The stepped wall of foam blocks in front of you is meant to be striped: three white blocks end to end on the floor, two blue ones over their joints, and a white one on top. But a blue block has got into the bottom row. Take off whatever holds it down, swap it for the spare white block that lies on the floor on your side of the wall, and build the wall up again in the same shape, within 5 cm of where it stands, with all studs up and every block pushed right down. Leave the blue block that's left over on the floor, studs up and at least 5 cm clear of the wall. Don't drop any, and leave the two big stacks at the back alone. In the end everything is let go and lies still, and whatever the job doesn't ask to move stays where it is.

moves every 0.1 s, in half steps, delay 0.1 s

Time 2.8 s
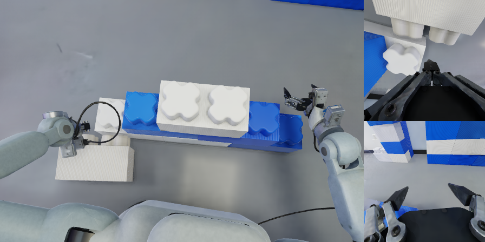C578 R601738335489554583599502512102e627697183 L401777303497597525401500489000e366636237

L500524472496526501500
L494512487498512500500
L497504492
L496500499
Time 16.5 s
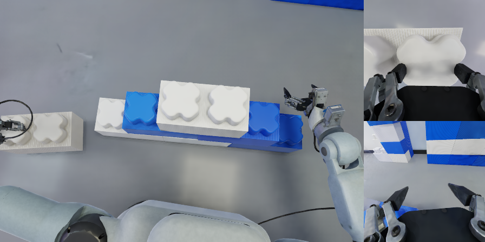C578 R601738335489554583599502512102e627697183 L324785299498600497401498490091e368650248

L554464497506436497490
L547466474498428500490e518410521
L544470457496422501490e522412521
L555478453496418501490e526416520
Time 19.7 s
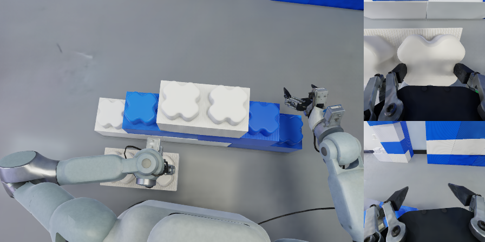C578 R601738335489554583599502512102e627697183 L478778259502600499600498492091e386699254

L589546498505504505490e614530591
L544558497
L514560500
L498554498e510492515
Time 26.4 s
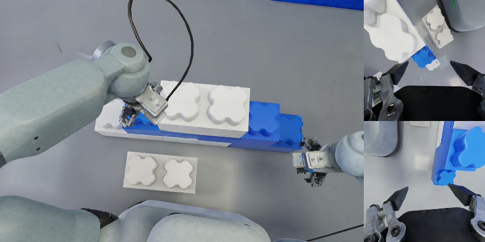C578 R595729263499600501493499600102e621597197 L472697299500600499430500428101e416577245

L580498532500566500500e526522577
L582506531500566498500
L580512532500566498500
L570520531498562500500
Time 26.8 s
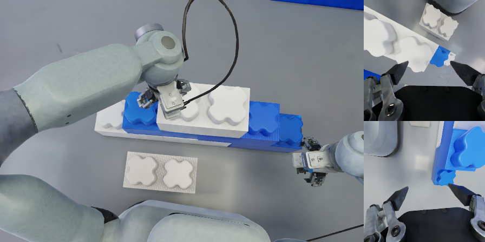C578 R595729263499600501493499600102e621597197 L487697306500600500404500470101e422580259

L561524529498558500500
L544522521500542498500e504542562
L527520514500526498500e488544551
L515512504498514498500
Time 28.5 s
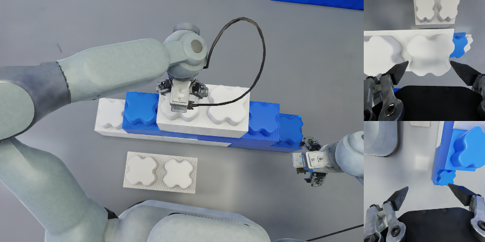C578 R595729263499600501493499600102e621597197 L497708312499600500401499511101e426591276

L501528496
L502524498
L502526498
L500530498
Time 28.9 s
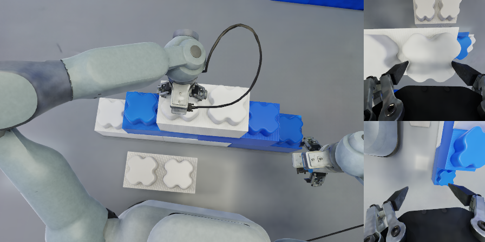C578 R595729263499600501493499600102e621597197 L497714312500600500401500511101e425595280

L498534498
L496520499498498500475e492518513
L498504498498498500474e489512506
L502496500500500498482
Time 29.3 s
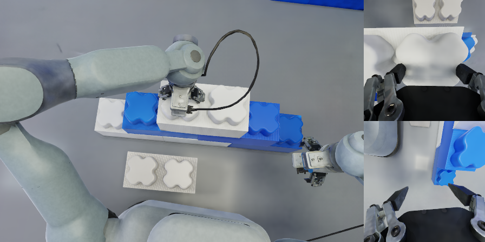C578 R595729263499600501493499600102e621597197 L497719312499600499401499510094e425598282

L502496502502500498483
L502498502500500500484
L502498502500500500484
L502498502
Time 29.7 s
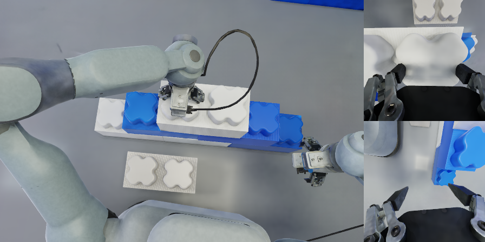C578 R595729263499600501493499600102e621597197 L497719312499600499401499510093e425598282

L502496502
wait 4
L500474502
L500450502
L501428506
L501418504e476486476
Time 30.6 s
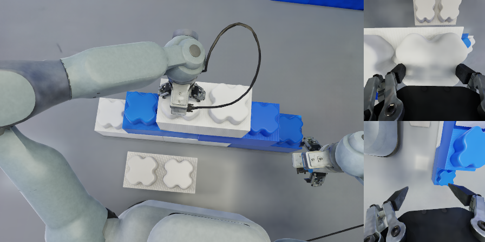C578 R595729263499600501493499600102e621597197 L497712311499600498401500510093e423596280

L499414506e474488476
L499416504502498498490
R480504515500486500500 L463434510502484500490
R460506529500474500500 L431450513502472500490
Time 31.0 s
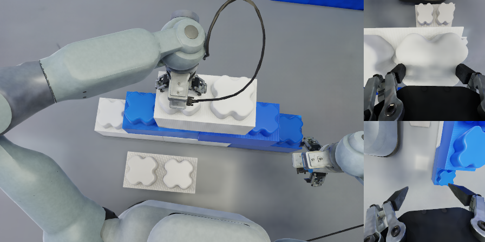C578 R594729264499600501491499600102e621597199 L496695311500600499400500508093e418593274

R427510552500454500500 L389480514500456500490
R408514571500440500500 L366502513500446500490
R395518580498434500500 L354520511498444502490
R393518580500434500500 L358526509498444502490e425520437
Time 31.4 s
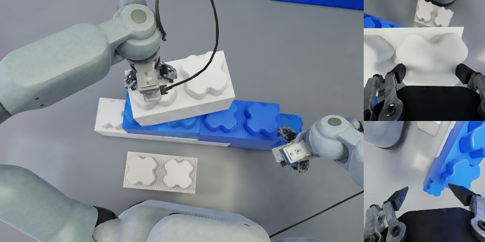C578 R579731274499600500457500590102e619597218 L473691315501600500403501475092e402595263

R394518582500434500500 L365528507498446502490e435518437
R393518580500434500500 L370526509500450502490
R394518584500434502500 L404520505500464500490
R394518584500434502500 L438514502498476500490
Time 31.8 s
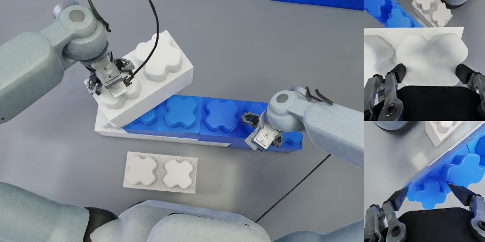C578 R558735290500600499419500558102e605597246 L447696317500600500419500442092e389599252

R400516583502440500500 L470506501498488500490e515472479
R403514576500444502500 L486504500e530456483
R428510558500458502500 L490500500
R454508542502474502500 L492502499
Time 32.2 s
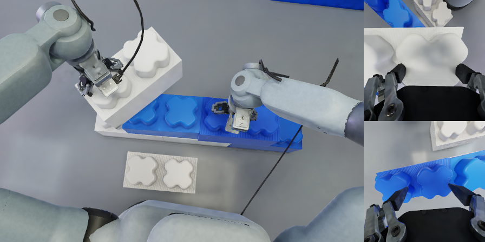C578 R538738304500600499402500518102e590601263 L442697318501600500423501436092e390597248

R477504522502488500500e503524518 Le515482495
R491500509e513520508 Le515482495
R497500505 L496500499
R499498504
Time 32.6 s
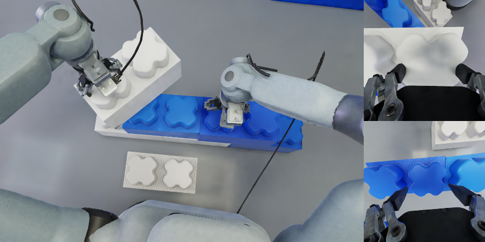C578 R534739308500600499400500509102e588605267 L441697318501600499424500435092e391595248

R499498504
R499498504
hold
hold
hold
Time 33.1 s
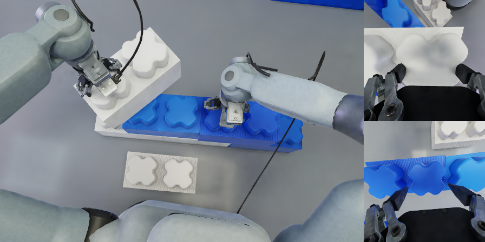C578 R534739308500600500400500509102e588606267 L441697318501600499424500435092e391595248

hold
R500520500
R500540500
R499548496
R501544496e515542520
R502536498e521542515
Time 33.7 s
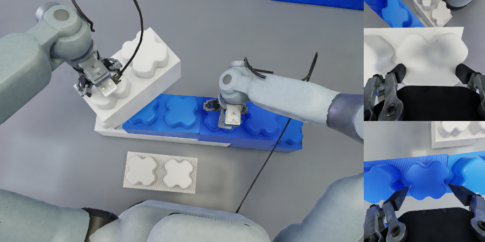C578 R534747309500600500400500509102e589610271 L441697318501600499424500435092e392594248

R497530496
R496526499
R498526500
R500530500e510532511
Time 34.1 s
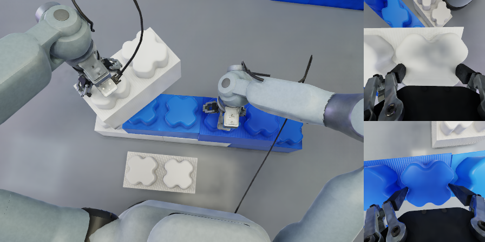C578 R534752308500600500400500509102e590616273 L441697318501600499424500435092e392594248

R502534500e512536512
R497518496498500502473
R498502498498500502473
R498496500500500502481
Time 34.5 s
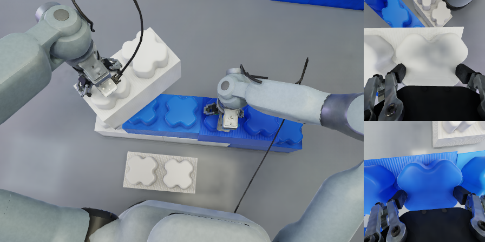C578 R534756308500600499400500510093e592621275 L441697318501600499424500435092e392594248

R498498500500500500483
R498498500500498500483
R498498500500498500483
hold
hold
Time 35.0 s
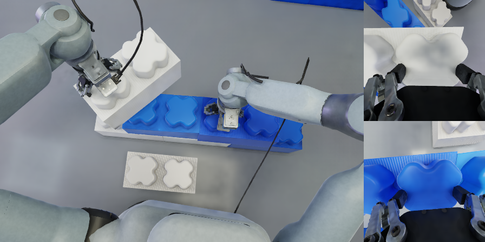C578 R534756308499600499400500509092e592620274 L441697318501600499424500435092e392594248

R498474500
R498452500
R498430502
R500422500
R502418500
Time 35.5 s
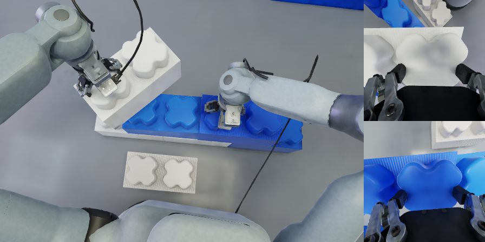C578 R534746308499600499400500509092e593614270 L441697318501600499424500435092e392594248

R504420497
R511436468
R517450439
R524480395
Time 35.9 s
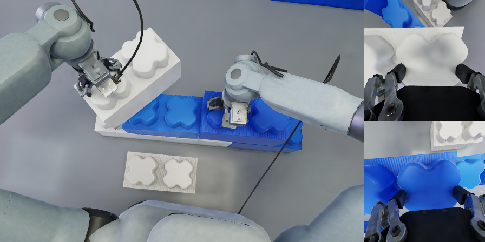C578 R535731304499600500400499510092e597606262 L441697318501600499424500435092e392594248

R528502372500500500490
R532528355
R530542357
R532566371
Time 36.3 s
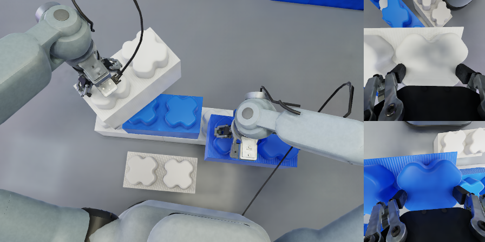C578 R540732281499600501401499510092e607604252 L441697318501600499424500435092e392594248

R532586385
R535608403
R535620417494500499490
R538630433494502499490e490580566
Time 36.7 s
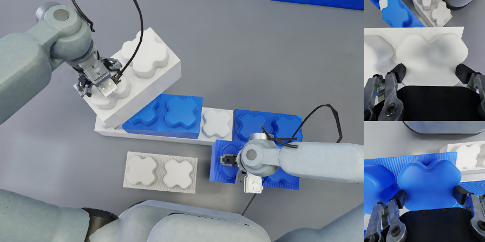C578 R547751263499600502400499509092e611612254 L441697318501600499424500435092e392594248

R535634440494500499490e483590570
R533630456493502497490
R527626465493502497490
R517600481
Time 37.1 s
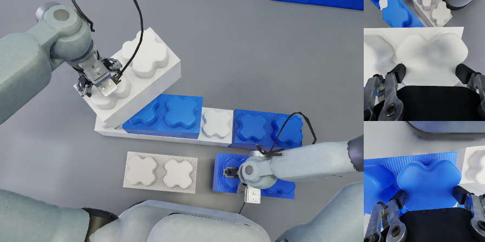C578 R552777255499600500400499509092e609630267 L441697318501600499424500435092e392594248

R510574486
R505554495
R505544495
R504526497500500500514
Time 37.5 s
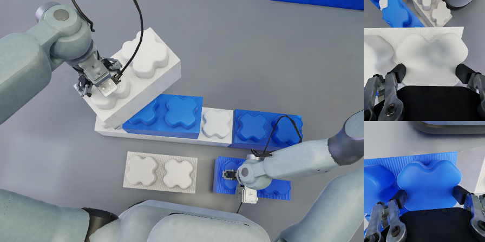C578 R554791253499600499400499510092e606643272 L441697318501600499424500435092e392594248

R503510495500500500510
R504502497500500500508
R503502495
R501502496
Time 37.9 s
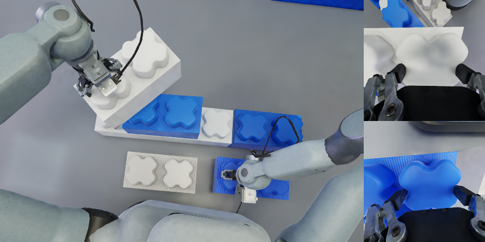C578 R554793253499600500400499510101e606645273 L441697318501600499424500435092e392594248

hold
hold
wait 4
R500478500
R500456500
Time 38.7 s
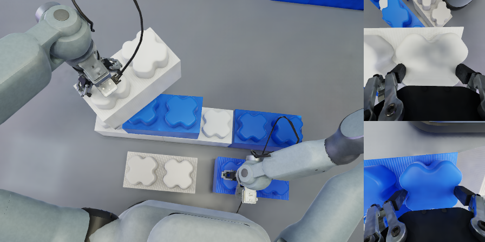C578 R554792253499600500400499510101e606643272 L441697318501600499424500435092e392594248

R500434500
R500426500
R502428512
R505432521
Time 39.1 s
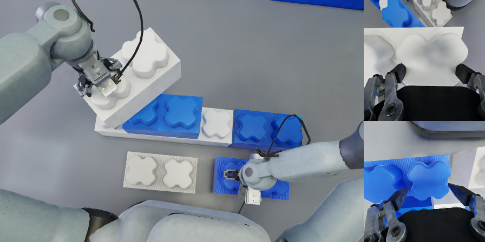C578 R555780253499600499400499510101e609634268 L441697318501600499424500435092e392594248

R516450562
R525468591
R538490626
R542502633
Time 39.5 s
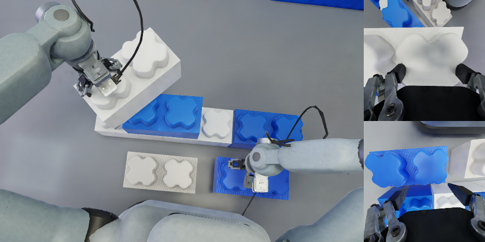C578 R558772264499600498400499509101e611623262 L441697318501600499424500435092e392594248

R544510639e480494515
R542514637e474502524
R544516625
R538516613
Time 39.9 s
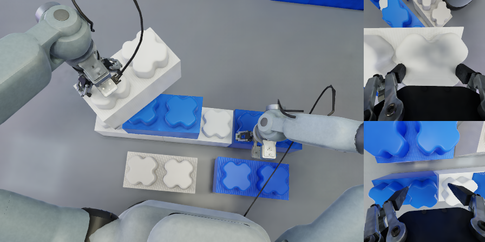C578 R566774290499600498400499509101e608622264 L441697318501600499424500435092e392594248

R525512583
R518506560
R506502527
R502500512
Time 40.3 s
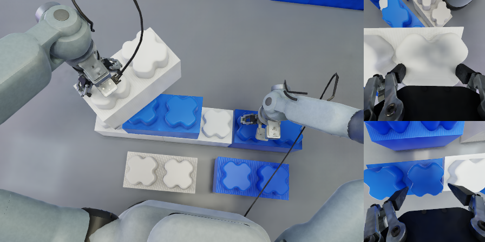C578 R572776304499600499400499510101e605626268 L441697318501600499424500435092e392594248

hold
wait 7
R498520500
R498540500
R500546498
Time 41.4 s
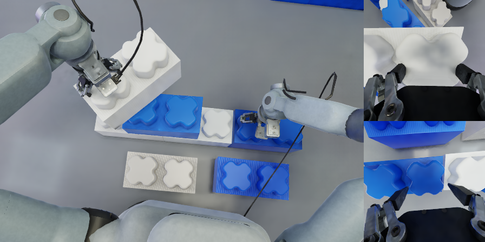C578 R571780305499600499400499509101e605628269 L441697318501600499424500435092e392594248

R500542500
R500534500
R500528500
R502526502
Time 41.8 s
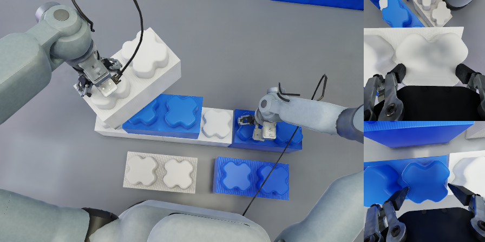C578 R571787305499600499400499509101e604634272 L441697318501600499424500435092e392594248

R500526502
R500530500
R500532500
R502518500500500500474
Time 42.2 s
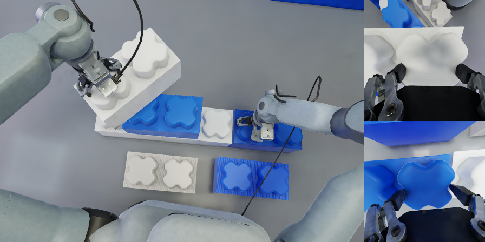C578 R571792305499600499400499509101e603638274 L441697318501600499424500435092e392594248

R502502502500500500474
R500498502500500500482
R500498500500500500483
R500498502500500500483
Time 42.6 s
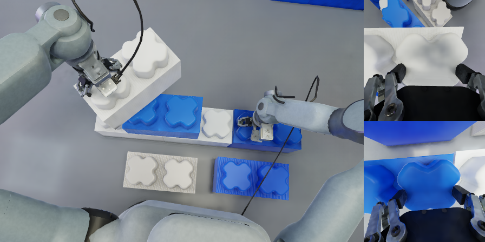C578 R571794305499600499400499509092e603638274 L441697318501600499424500435092e392594248

R500498502500500500483
R504472501
R506448499
R531414491
R553394479
R577390476
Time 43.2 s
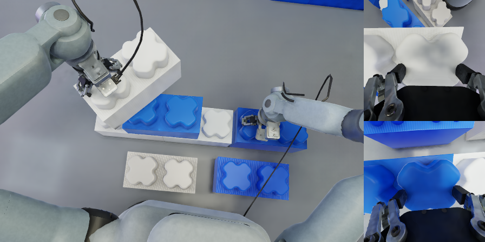C578 R575781304499600499400499509092e607629268 L441697318501600499424500435092e392594248

R582394471502502498490
R590400465
R592402465e531424400
R594406465e518428400
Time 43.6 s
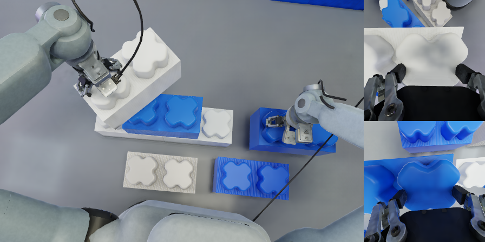C578 R592760297499600499400500509092e617614248 L441697318501600499424500435092e392594248

R597408462
R600416454
R599422450e504452398
R597444434502500502490e483444418
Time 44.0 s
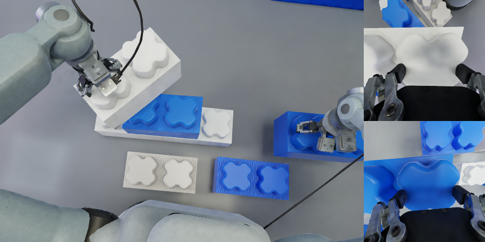C578 R612742289499600499400499509092e622603226 L441697318501600499424500435092e392594248

R604462415
R587506397498500498490
R568538396e499492458
R544568396e493492495
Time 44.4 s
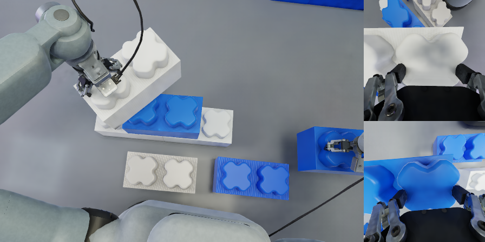C578 R631738272500600500400500507092e622598211 L441697318501600499424500435092e392594248

R541582390
R523598393
R516604398498504502490e530542511
R513606407e533552517
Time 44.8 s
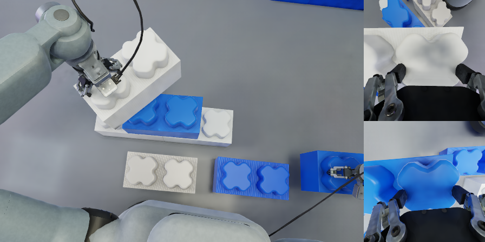C578 R639755253500600501400500507091e625602209 L441697318501600499424500435092e392594248

R515610402496504501490
R512612423
R515610441
R509588470
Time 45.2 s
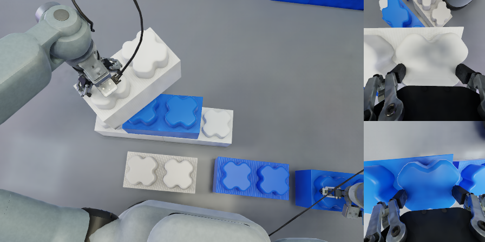C578 R641778237499600500400499509091e633616209 L441697318501600499424500435092e392594248

R506568489
R504548501
R504540499
R504522501500502500514
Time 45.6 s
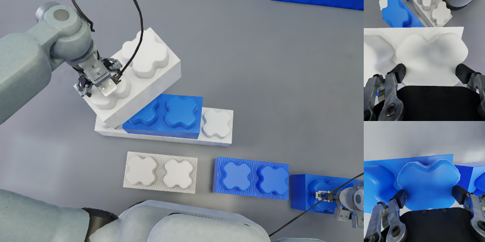C578 R642792234499600500400499509091e638630204 L441697318501600499424500435092e392594248

R504506501500502500511
R502500502500500498508
hold
hold
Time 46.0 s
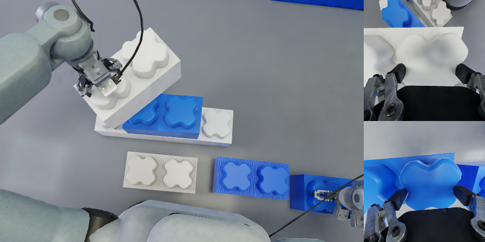C578 R643793234500600500400500510101e639632203 L441697318501600499424500435092e392594248

R496502499
hold
hold
hold
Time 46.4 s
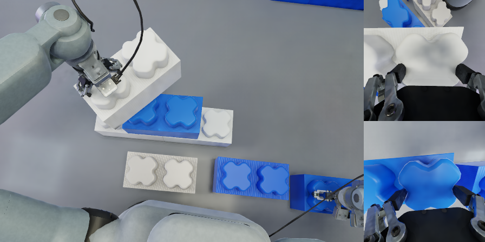C578 R642793234500600500400500510101e639631204 L441697318501600499424500435092e392594248

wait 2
R500476500
R500452500
R502430502
R500422498
R482424501500496500500
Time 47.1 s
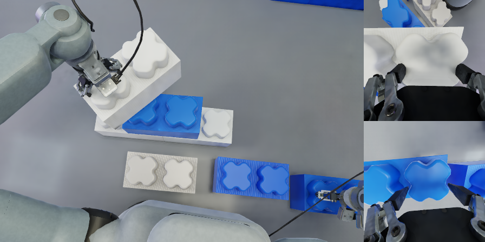C578 R642780234500600500400500510101e634619208 L441697318501600499424500435092e392594248

R462430504500492500500
R413452512500480502500
R380470519500472502500
R354486523501468504500
